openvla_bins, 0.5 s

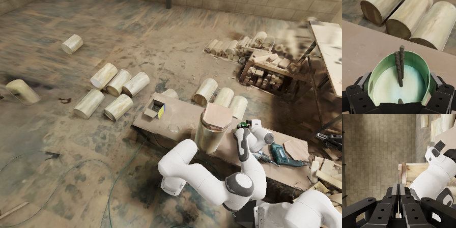R 849 128 861, -86 -41 30, 0 58 81, 1. L 583 100 1236, -2 -15 99, 100 1 2, 68. Camera 1181, -1 -58 -82

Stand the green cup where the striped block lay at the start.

128 128 128 128 128 128 0 128 135 138 129 128 129 84
